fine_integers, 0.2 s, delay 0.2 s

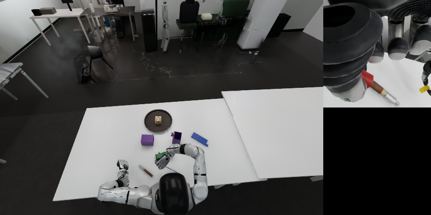R 220 60 85, 28 44 -85, 87 -50 3, 14, tips -5 -87 128, -7 -113 129, 4 -79 86, 19 -84 84, 33 -87 74. L 222 334 45, 3 50 -86, 100 -6 0, 13, tips -10 83 132, -12 109 132, -1 79 85, 14 83 83, 28 83 77. Camera -73 42 1062, 64 -2 -77, -6 -100 -2
21996,5966,8500,-24236,-14144,-7016,1358,-481,-8656,12834,-699,-11306,12890,381,-7939,8587,1858,-8361,8373,3327,-8744,7368,22187,33438,4458,-19917,-18657,-5373,1318,-967,8264,13190,-1244,10895,13188,-100,7919,8510,1388,8262,8321,2833,8281,7670

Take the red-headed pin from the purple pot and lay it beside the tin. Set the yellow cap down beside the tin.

21143,6341,7094,-24103,-14273,-6596,0,-483,-8647,12839,-694,-11262,12873,384,-7937,8601,1860,-8360,8386,3327,-8745,7367,22194,33452,4465,-19939,-18659,-5357,0,-968,8255,13194,-1241,10872,13180,-100,7919,8509,1388,8261,8325,2833,8281,7669
